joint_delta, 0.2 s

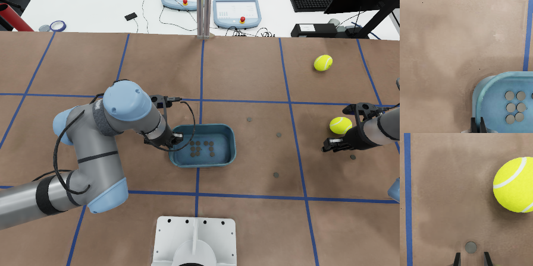R joints 44 -97 104 -60 119 58, 381 -504 36, 0 0 -100, -1 -100 0, 35. L joints -26 -123 -100 -97 -109 -78, 372 99 68, 1 -11 -99, 7 -99 11, 7. Camera 199 -14 647, 36 1 -93, 3 -100 0

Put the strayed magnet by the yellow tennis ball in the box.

R492513471521495507499 L500500500500500500493
